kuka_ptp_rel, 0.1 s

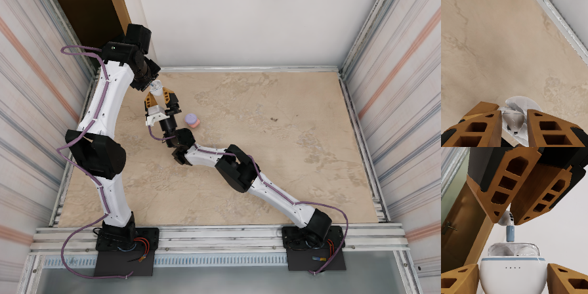R joints 56 171 135 78 28 -49, 450 213 210, 76 29 58, 7 -93 36, 49. L joints -11 113 124 -73 -9 -59, 461 239 259, 49 8 -87, 67 -68 31, 15. Camera -174 0 939, 49 0 -87, -1 -100 0

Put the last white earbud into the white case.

R: GRIP(7.8)
L: PTP_REL {A1 -0.06, A2 0.04, A3 -0.21, A4 0.02, A5 -0.08, A6 -0.06}
L: GRIP(10.2)
